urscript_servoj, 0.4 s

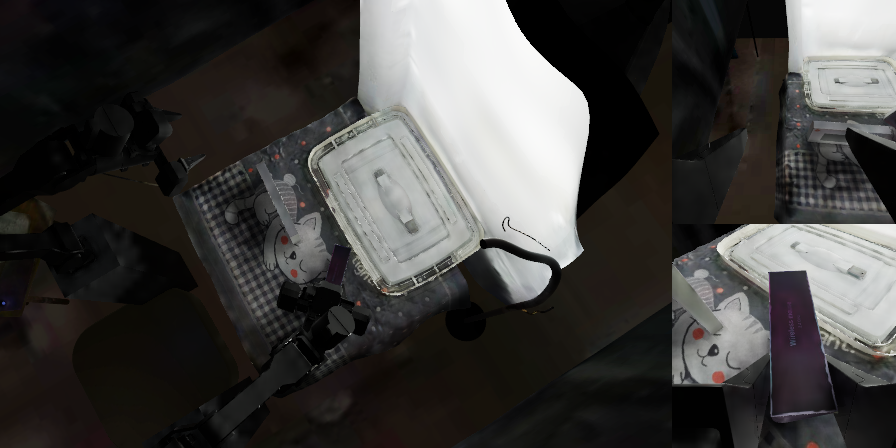R joints 9 106 63 -4 -23 -21, 447 -111 72, 55 48 -68, 64 -77 -3, 32. L joints -1 70 74 -43 0 0, 358 245 277, 77 -1 -64, -1 -100 0, 86. Camera 413 -182 1284, 9 14 -99, 85 -52 0
servoj([0.1561, 1.8477, 1.0916, -0.0781, -0.4039, -0.3718]) # right
rq_move(161) # right
servoj([-0.0090, 1.2261, 1.2837, -0.7453, -0.0013, -0.0014]) # left
rq_move(1) # left

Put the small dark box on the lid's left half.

servoj([0.1544, 1.8103, 1.1552, -0.1763, -0.4050, -0.3732]) # right
rq_move(255) # right
